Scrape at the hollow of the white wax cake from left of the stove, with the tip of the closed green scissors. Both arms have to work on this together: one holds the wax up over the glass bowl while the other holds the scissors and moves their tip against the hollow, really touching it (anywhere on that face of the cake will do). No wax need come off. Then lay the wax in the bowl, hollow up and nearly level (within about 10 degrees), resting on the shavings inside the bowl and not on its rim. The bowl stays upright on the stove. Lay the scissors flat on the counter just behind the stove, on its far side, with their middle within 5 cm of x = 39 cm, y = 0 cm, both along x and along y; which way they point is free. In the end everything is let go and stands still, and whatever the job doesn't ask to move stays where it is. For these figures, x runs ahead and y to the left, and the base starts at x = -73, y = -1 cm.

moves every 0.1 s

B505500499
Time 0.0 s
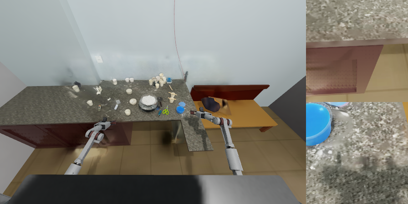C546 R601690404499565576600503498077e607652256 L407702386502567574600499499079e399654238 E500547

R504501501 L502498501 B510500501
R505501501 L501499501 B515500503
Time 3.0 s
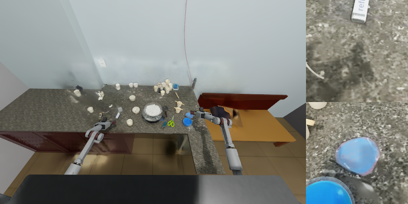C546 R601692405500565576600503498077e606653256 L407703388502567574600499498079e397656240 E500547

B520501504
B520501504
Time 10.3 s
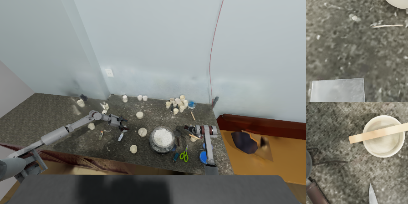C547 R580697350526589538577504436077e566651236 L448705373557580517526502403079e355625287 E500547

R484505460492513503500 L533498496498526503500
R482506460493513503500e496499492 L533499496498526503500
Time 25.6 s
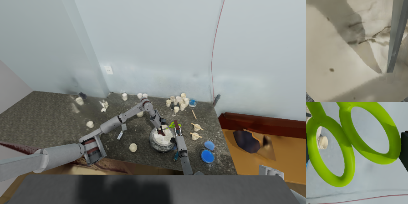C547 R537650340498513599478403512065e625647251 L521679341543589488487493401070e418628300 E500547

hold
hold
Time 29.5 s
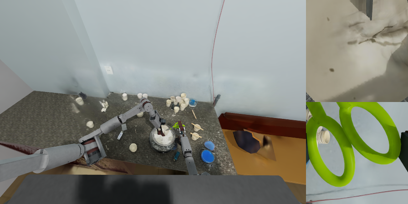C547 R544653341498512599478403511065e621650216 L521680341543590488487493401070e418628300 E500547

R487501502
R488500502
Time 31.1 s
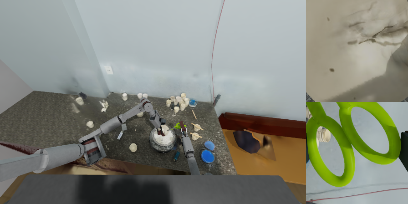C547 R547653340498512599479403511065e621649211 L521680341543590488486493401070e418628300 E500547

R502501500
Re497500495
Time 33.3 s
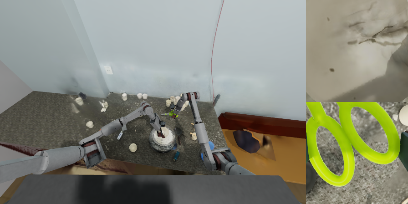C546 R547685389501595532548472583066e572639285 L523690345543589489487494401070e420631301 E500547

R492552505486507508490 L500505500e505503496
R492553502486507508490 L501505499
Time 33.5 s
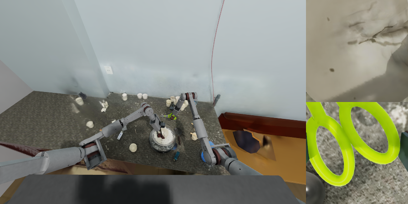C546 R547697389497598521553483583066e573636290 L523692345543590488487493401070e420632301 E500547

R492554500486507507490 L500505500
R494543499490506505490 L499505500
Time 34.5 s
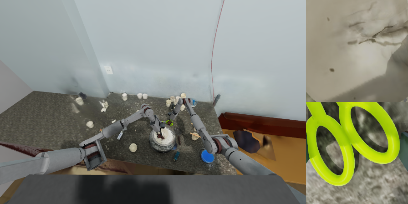C547 R542719385491599508560499580066e573628295 L521694341543589488487493401070e419631296 E500547

hold
hold
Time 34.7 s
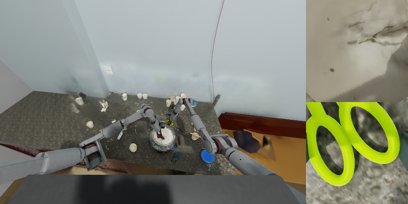C547 R542719385491599508560499580066e573628295 L521694341543589488487493401070e419631296 E500547

R500501500 L500502500
R500502500 L500504500
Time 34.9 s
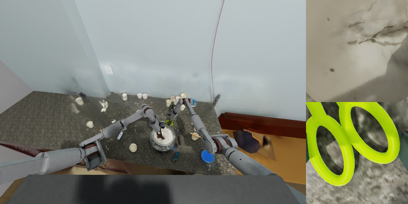C547 R542719385491599508561499580066e573628295 L521694341543589488487494401070e419631296 E500547

R500502500 L500504500
R500502500 L500504499
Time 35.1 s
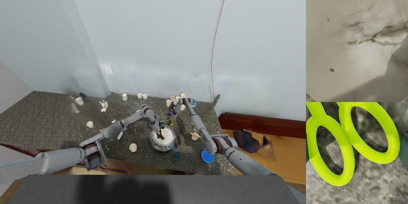C547 R542719385491599508561499580066e573628295 L521694341543589488487494401070e419632296 E500547

R500503500 L500505500
R500503499 L500504500
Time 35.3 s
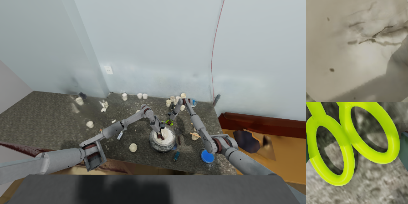C547 R542719385491599508561499580066e573628295 L521695341543589488487494401070e419632295 E500547

R500502500 L500504500
R500500500 L500500500
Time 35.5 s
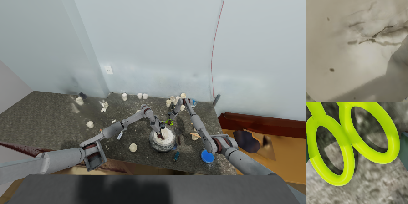C547 R542719385491599508561499580066e573628295 L522695341544589489487494401070e419632295 E500547

R500500500 L500500500
hold
hold
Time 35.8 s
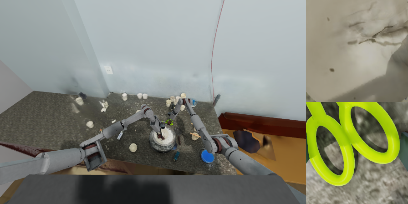C547 R542719385491599508561499580066e573628295 L522695341544589489487494401070e419632295 E500547

R500501500500500500514 L500501500500500500514
R500501500500500500513 L500501500500500500510
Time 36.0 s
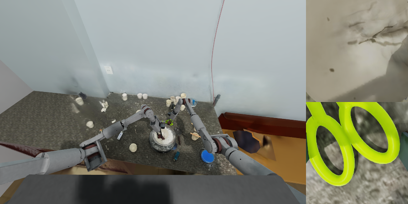C547 R542719385491599508561499580069e573628295 L522695341544589489487494401072e419632295 E500547

R500500500500500500512 L500501500500500500509
R500500500500500500505
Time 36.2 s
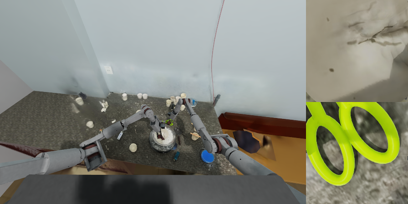C547 R542719385491599508561499580076e573628295 L522695341544589489487494401078e419632295 E500547

hold
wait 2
R500492500 L496492501
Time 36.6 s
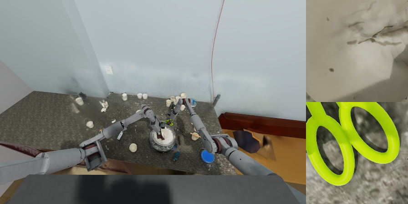C547 R542719385491599508561499580077e573628295 L521695341544589488487494401078e419632295 E500547

R500484500 L493485502
R501479500 L491482503
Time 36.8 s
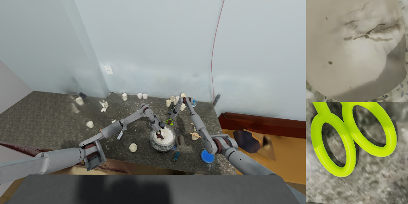C547 R542715385491599508561500579077e573629295 L520692341543589488486494401078e417631296 E500547

R502476499 L490481503
R507469497 L489481503
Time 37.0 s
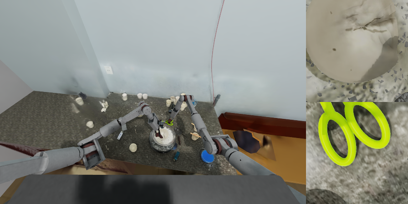C547 R543709385491599508561500579077e573629294 L518687341543589488486494401078e416631297 E500547

R512463494 L488481503
R515460495 L482479504
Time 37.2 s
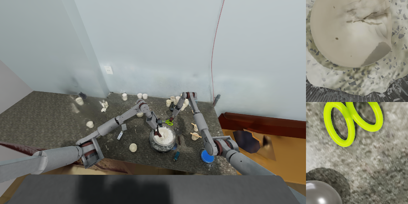C547 R546700383491599508561500579077e574630293 L515683342543589488486494401078e413630298 E500547

R515459493 L476477504
R515458494 L468475505
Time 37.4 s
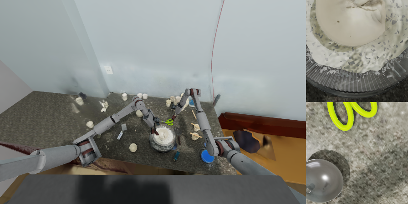C547 R549691381491599508561500579077e576631293 L509678342543589488486494401078e409630299 E500547

R515460494e513500504 L463473505
R512469496e512499505 L469478505
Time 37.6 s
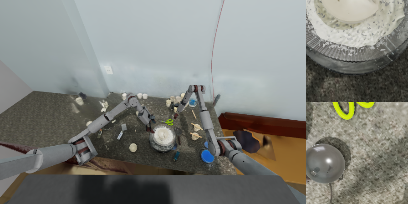C546 R553686384490599507561500580077e580632298 L504674347543589488486493401078e406630304 E500547

R510477498 L477484504
R504488499 L488493502
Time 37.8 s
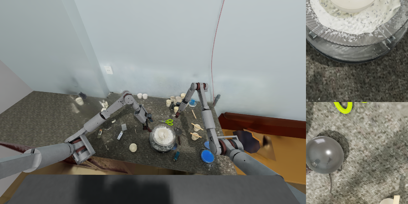C546 R555681383491599507561500580077e581632299 L499670348543589488486494401078e403630304 E500547

R501497500 L497499501
hold
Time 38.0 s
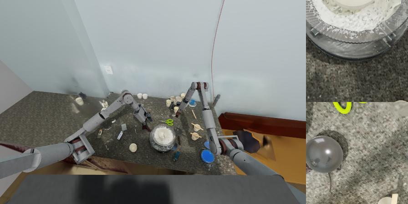C546 R555680384491599508561499580077e581632299 L498670349543589489487494401078e402629304 E500547

hold
hold
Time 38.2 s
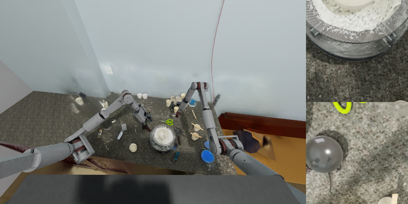C546 R555680384491599508561499580077e581632299 L498670349543589489487494401078e402629304 E500547

hold
hold
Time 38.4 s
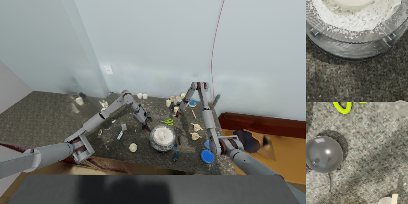C546 R555680384491599508561499580077e581631299 L498670349543589489487494401078e402629304 E500547

hold
hold
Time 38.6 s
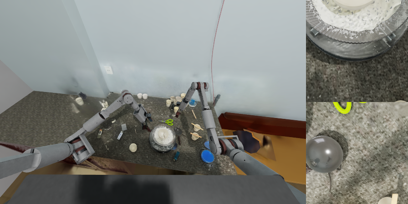C546 R555680384491599508561499580077e581631299 L498670349543589489487494401078e402629304 E500547

hold
hold
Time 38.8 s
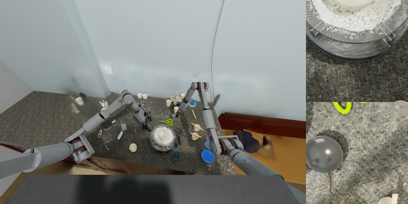C546 R555680384491599508561499580077e581631299 L498670349543589489487494401078e402629304 E500547

hold
hold
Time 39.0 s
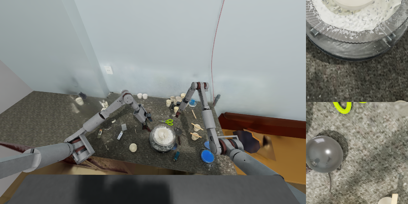C546 R555680384491599508561499580077e581631299 L498670349543589489487494401078e402629304 E500547

done
